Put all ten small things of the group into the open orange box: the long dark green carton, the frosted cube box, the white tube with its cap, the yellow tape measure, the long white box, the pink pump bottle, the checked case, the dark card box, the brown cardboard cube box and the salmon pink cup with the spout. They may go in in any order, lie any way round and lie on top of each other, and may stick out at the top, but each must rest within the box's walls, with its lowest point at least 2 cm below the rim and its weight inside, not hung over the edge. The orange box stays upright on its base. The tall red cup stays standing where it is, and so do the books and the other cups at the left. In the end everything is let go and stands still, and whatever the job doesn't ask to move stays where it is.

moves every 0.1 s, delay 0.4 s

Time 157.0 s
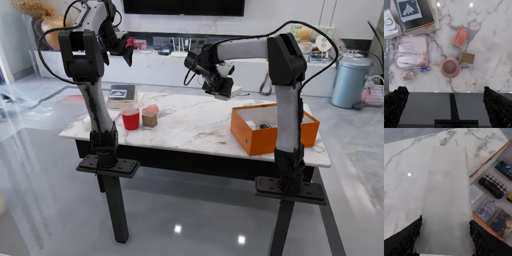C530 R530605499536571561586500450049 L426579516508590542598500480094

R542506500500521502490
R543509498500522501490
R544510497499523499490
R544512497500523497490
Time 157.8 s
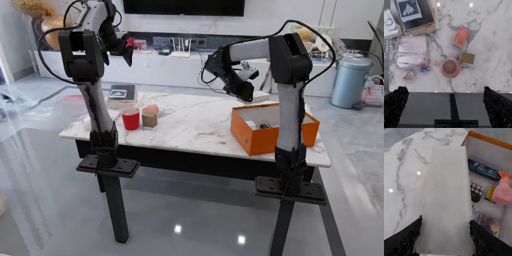C530 R557609503555572543559503419048 L426579516508590542598500480094

R536532497500518493490
R531537499500513495490
R526540502501509496490
R520543504501504498490
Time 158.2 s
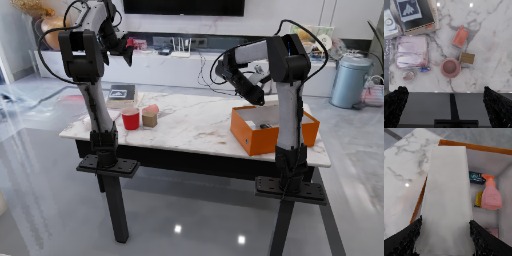C530 R570615503567568530539502408048 L426579516508590542598500480094

R515545507
R509543508
R505540509
R501527508
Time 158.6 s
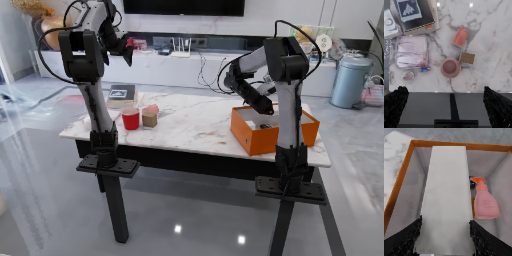C530 R580626501573565521527500404048 L426579516508590542598500480094

R500517506
R501509504
R501508502
R502508500497499499520
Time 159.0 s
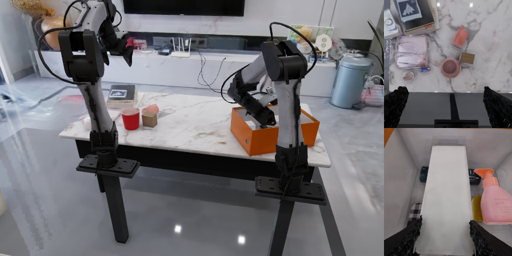C530 R582637502573565521526502404048 L426579516508590542598500480094

R502508499497499498520
R502507499497500499515
R502507499497500499500
R501504499
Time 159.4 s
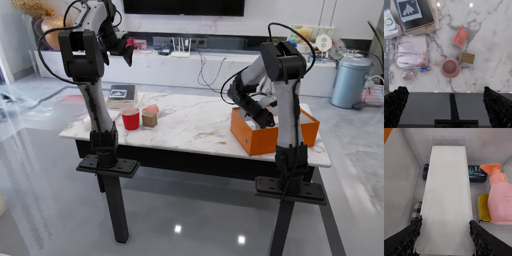C530 R581637503573565523527504404052 L426579516508590542598500480094

hold
R499480500
R499460500
R498437495498498502500
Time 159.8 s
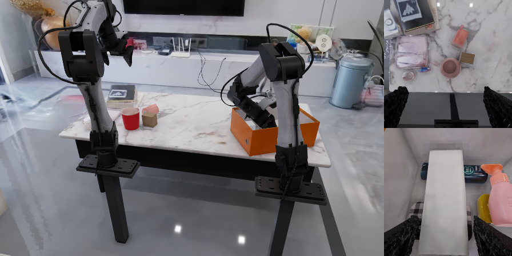C530 R582639503574564521527501404067 L426579516508590542598500480094

R497418491497495504500
R487414485493491507500
R476420480488488509500
R463447482483485510500
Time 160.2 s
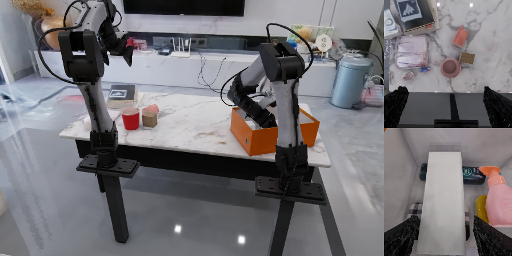C530 R582634503574564520527499404067 L426579516508590542598500480094

R456469483480482511500
R452487486480480512500
R452496491480480512500
R450502497480479512500
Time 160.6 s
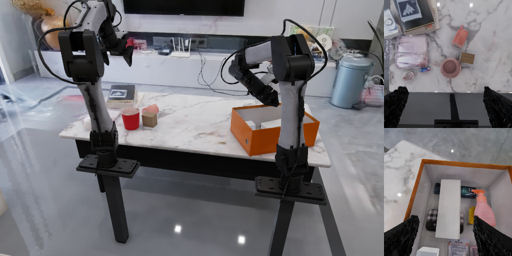C530 R578609504569568526536499407067 L426579516508590542598500480094

R448504500481478513500
R448503500483476513500
R449502499484475514500
R449501499486475514500
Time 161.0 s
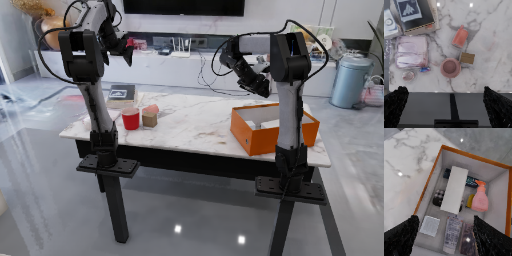C530 R565605504558577527554489416067 L426579516508590542598500480094

R448502500486474514500
R448504500488473514500
R447505501489473514500
R447505502491472514500
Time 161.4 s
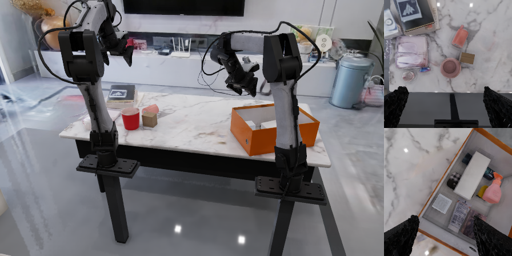C530 R551606507544585528572485432067 L426579516508590542598500480094

R445504506493472515500
R444504507495471516500
R442504509497471517500
R441503509499471518500
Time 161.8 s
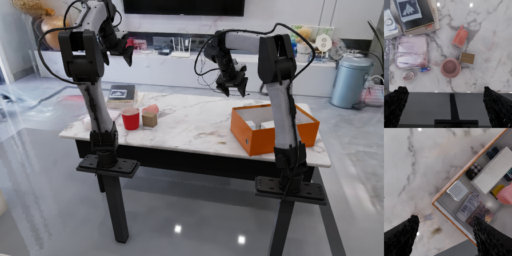C530 R540609508531591527587484454067 L426579516508590542598500480094

R439502510500471518500
R439502511502470518500
R438502511502470518500
R438501511504470518500
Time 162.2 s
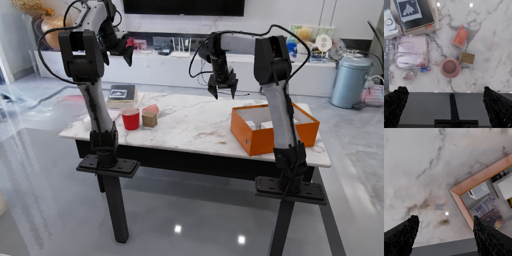C530 R529612509516595526597489478067 L426579516508590542598500480094

R438502511505470518500
R436501511506470518500
R436502510507469518500
R436504509507469517500
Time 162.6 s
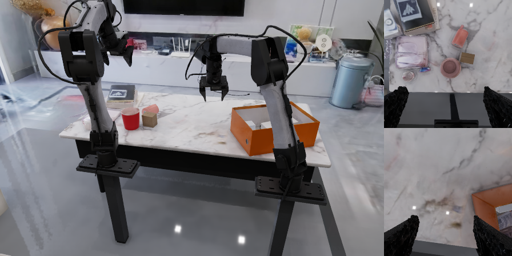C530 R517616512500596527600499504067 L426579516508590542598500480094

R436504508508469518500
R435504507509470517500
R435503507510470517500
R433502507512470518500
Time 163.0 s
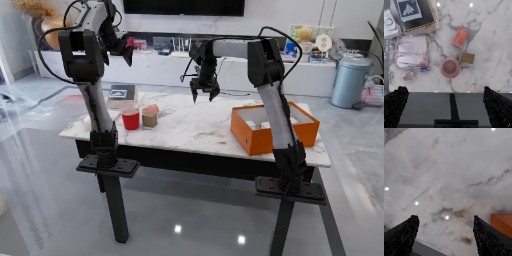C530 R505618516484594530595507530067 L426579516508590542598500480094

R433501507513470518500
R432500507514471518500
R431499508515471518500
R430498507516472518500
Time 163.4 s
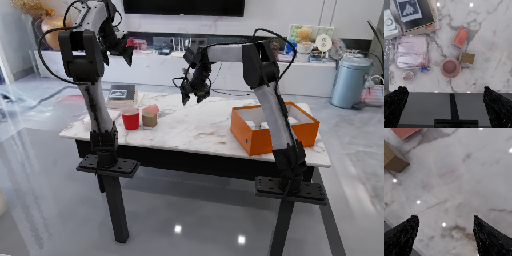C530 R492622518469590531584511553067 L426579516508590542598500480094

R429495507516472518500
R442486505513479517500
R444480506514480517500
R446474506514482517500
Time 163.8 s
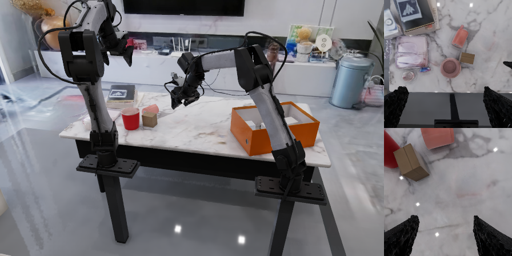C530 R479628521455584531569510571067 L426579516508590542598500480094

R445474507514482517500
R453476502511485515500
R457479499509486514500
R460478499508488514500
